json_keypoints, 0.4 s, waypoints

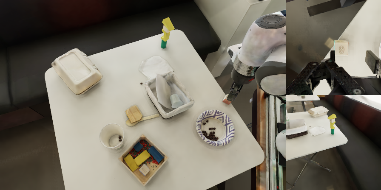R 267 -135 81, -14 7 -99, 28 96 2, 56. Camera 518 292 755, 14 -43 -89, -96 -28 -1
{"arm": {"points": [283.8, -143.2, 200.0, 256.6, -172.0, 80.4, 278.2, -98.8, 82.2]}}

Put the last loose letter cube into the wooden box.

{"arm": {"points": [282.8, -148.6, 199.6, 257.1, -180.5, 80.6, 277.8, -107.7, 80.7]}}
